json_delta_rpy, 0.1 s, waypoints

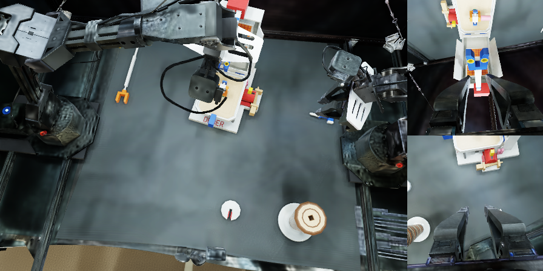R 33 -234 211, 18 50 -85, 94 -34 1, 25. L 102 4 316, 49 -13 -86, 23 97 -2, 23. Camera -305 21 802, 38 2 -93, 9 -100 1

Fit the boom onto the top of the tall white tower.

{"right": {"position": {"x": 0.2, "y": -0.4, "z": -0.9}, "rotation": {"roll": 0.1, "pitch": 0.2, "yaw": 0.6}, "grip": 0.39}, "left": {"position": {"x": 4.2, "y": 0.9, "z": -7.6}, "rotation": {"roll": 1.1, "pitch": 0.2, "yaw": 0.5}, "grip": 0.36}}
